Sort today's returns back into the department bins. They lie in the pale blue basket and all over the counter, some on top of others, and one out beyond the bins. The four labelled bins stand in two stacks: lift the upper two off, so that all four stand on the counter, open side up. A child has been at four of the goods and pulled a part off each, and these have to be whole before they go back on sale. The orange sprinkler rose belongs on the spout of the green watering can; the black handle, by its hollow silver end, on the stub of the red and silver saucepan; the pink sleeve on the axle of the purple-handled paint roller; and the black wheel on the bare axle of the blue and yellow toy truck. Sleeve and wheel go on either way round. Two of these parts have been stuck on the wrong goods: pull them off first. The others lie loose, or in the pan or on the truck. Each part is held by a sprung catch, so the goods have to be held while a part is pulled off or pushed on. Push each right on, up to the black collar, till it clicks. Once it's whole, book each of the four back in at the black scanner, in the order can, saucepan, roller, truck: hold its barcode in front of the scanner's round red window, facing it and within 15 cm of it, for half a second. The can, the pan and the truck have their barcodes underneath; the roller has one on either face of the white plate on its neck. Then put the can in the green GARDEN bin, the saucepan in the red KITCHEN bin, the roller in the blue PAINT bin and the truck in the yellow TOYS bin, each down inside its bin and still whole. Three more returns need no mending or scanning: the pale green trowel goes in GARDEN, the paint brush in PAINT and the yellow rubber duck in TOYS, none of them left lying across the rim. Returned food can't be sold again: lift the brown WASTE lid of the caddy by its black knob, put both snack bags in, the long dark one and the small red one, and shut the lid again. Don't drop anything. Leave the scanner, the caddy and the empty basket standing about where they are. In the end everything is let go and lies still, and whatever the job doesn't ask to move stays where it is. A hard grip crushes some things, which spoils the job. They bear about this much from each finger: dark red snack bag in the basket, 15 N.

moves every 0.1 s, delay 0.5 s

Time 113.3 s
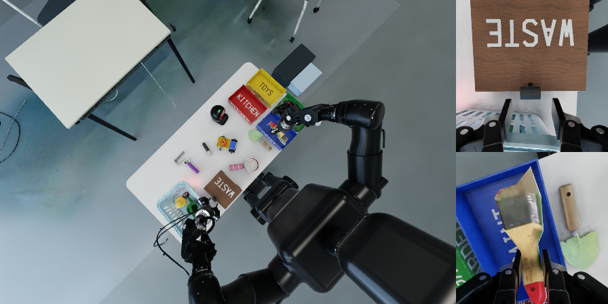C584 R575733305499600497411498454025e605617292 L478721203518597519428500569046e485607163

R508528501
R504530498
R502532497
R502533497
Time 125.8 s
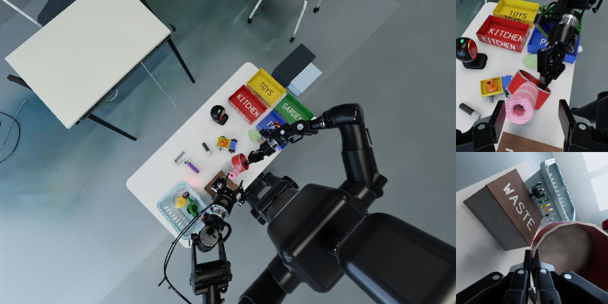C584 R523713253427540444446417511006e607638297 L506670240536567565412501548061e492598144

R499498502499499503496
hold
hold
hold
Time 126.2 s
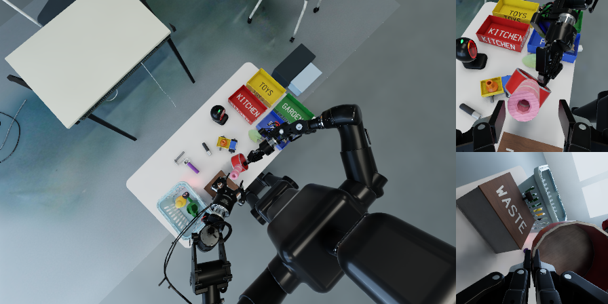C584 R521711253426534441452413510006e607640297 L506670240536567565412501548061e491599144

hold
hold
hold
L501506505501499499500
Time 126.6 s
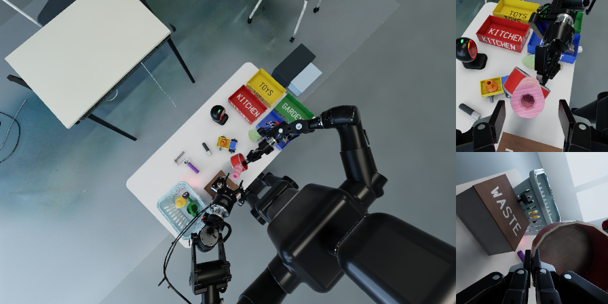C584 R520709253426530440455411510006e608643297 L506670240536567565412501548061e491599143

L501511509502499498500
L503510505
L504509504
L505507507
L505508507
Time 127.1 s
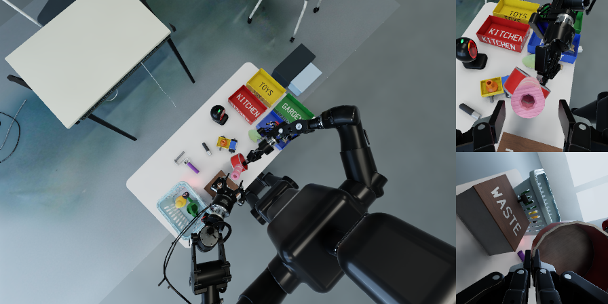C584 R520709253426530440455411510005e609643297 L506670241536567566412501547061e491599143

L503505504e495506503
L503504503e495506501
L503505503
L503506504
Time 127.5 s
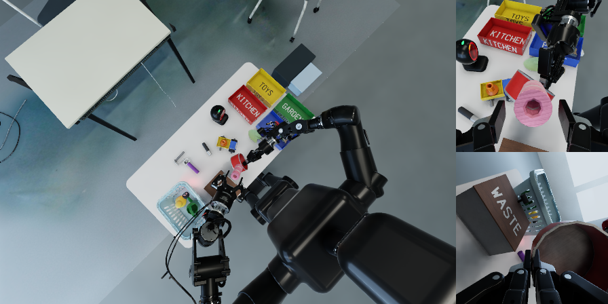C584 R520710253426530440455411510005e609643297 L506673243536565567412501547061e489601146

L505506505
L504505504
L503503502500500500460
L502501501501500500460
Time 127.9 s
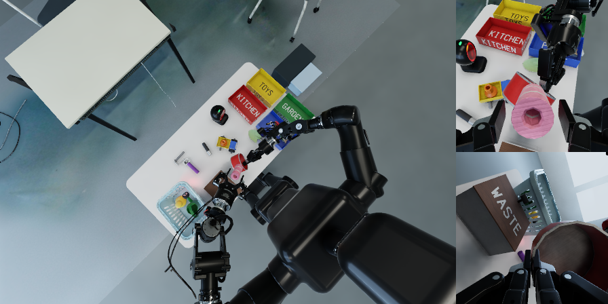C584 R520710253426530440455411510005e609643297 L507675245536565567412501547061e488602148

L503500500500500499460
L502500500500500499464
L502500500500501500464
L501500500500501500464
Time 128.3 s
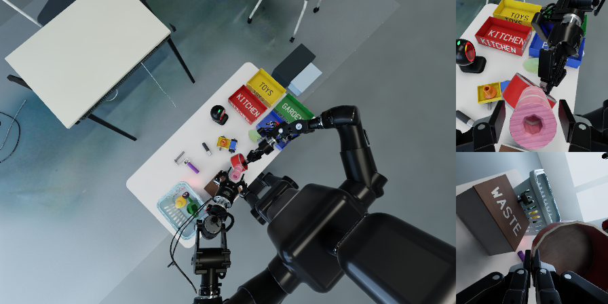C584 R520709253426530440455411510005e609643297 L508677247536565567411501546055e487602151

L501500500
hold
hold
hold
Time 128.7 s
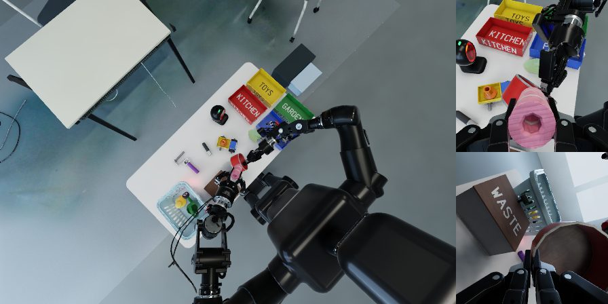C584 R520710253426530440455411510006e609643297 L508677247536565567411501546037e487603151

L501500499499497498490
L500499499498493496490
L500497498498492496490
L500495498498492497490
L499494499498492497490
L499493500499492496490
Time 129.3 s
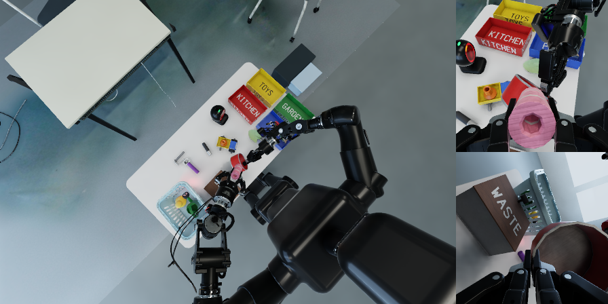C584 R520710253426530440455411510005e609643297 L508677247536565567411502546037e487603151

L499492501500492496490
L499491500500492496490
L500489500499493496490
L499489500499493496490
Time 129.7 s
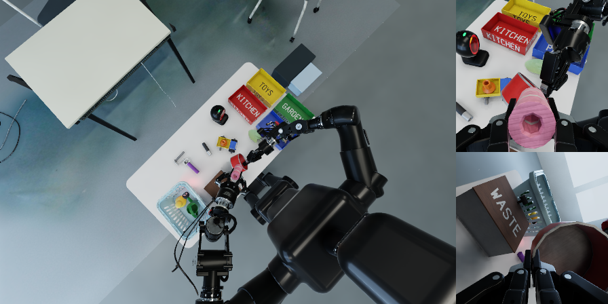C584 R520709252426530440456411510005e608643297 L508677246532565569407509535037e488602149

L499488500501496498490
L499488499
L499488500
L499489500
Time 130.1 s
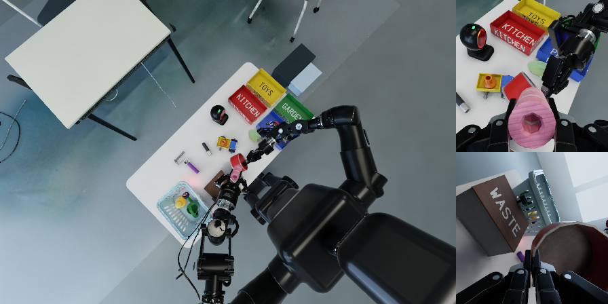C584 R520709253426530440456411510005e608643297 L508675246528565570404516523037e489601147

L498489500
L497490499
L498490499
L499491500501499499490
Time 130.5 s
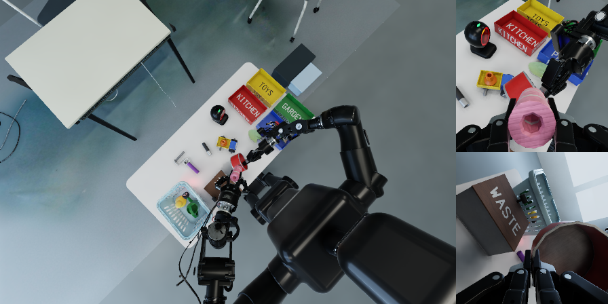C584 R520709253426530440456411510005e608643297 L507672245526565571403518518037e489601145

L499493501e498504495
L499497500e497505496
L498500500
L498500500
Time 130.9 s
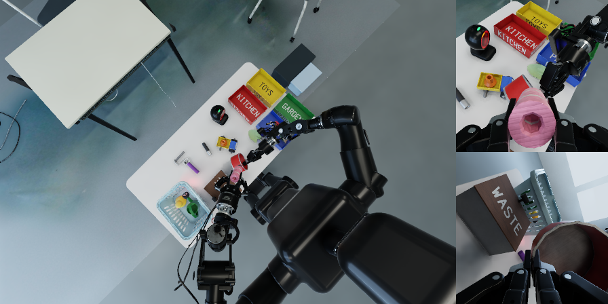C584 R520710253426531440455411510005e609643297 L507669244526565571404518519037e490600143

hold
hold
R508507502501503493496
R516515504502505486496
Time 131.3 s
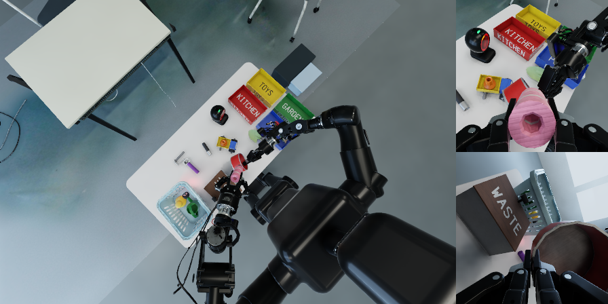C584 R520710253426530440455411510005e609643297 L508667245527564572404519519037e490601141

R521517506504505483496
R520515507504505484496
R517511506503505486496 L504515498497501502490
R515510506503504488496 L508529496494502504490
R513509505503504489496 L513538493492503504490
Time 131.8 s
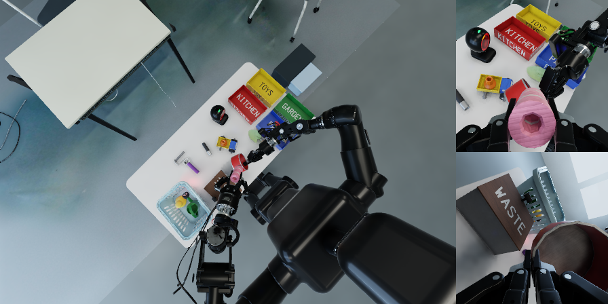C584 R522712253427536442449414511005e609641297 L507667245526564572404519518037e490601141

R513510505503504489496 L513538493492503504490
R514509504503503489496 L513539493492503504490
R514509505503504489496 L513538493492503504490
R514509505502504489496 L513538492492503504490
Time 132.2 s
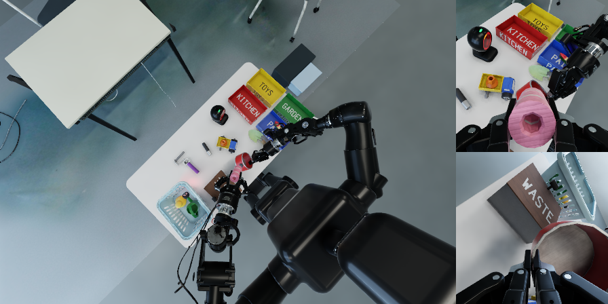C584 R530718255433554449432427512005e611635297 L507670245525566571403517518037e489601143

R514510505502504489496 L513539492492503504490e495509528
R514510505503504489496 L513539492492503504490e495511529
R514510503503503489496 L514538491492503504490
R514510503502503489496 L514538491492503504490
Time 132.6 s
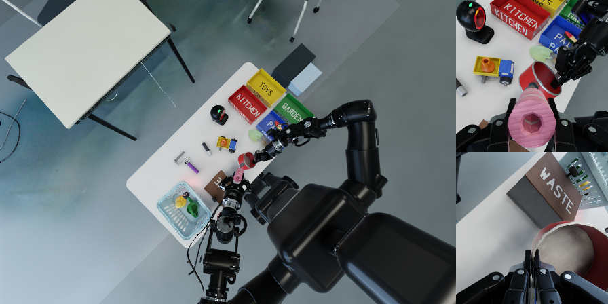C584 R536723256440566454422439514005e612631297 L511684243523574564403513519037e489601152

R514511503502503488496 L515537491492503504490
R515511504503503488496 L514538492493503504490
R515511503503503489496 L513538492493503504490
R515511503503503489496 L512538491493503504490
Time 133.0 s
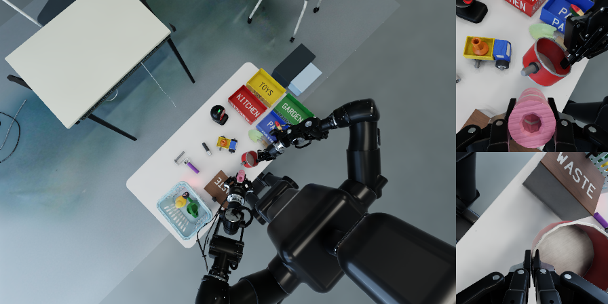C584 R542727258449576460414452518005e611628296 L515699241519581556403509521037e487604163

R515512503502503488496 L512537492494502504490e502525528
R515513503502504488496 L512538492494502503490e502528527
R515514504503504489496 L513538491494502502490
R515518504503503489496 L511538492495502503490
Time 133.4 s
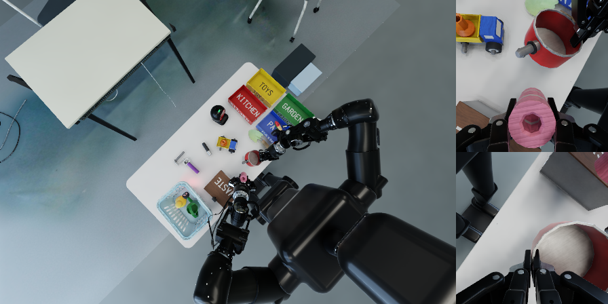C584 R548731259461585465408466521005e608626295 L519713238515587547403504523037e488609175

R516522504503503488496 L510538493495502503490
R517524502502504488496 L510538493496502502490
R511528500501502492496 L507535495498502501490e500535511
R506531500501500496496 L505534496e497536505
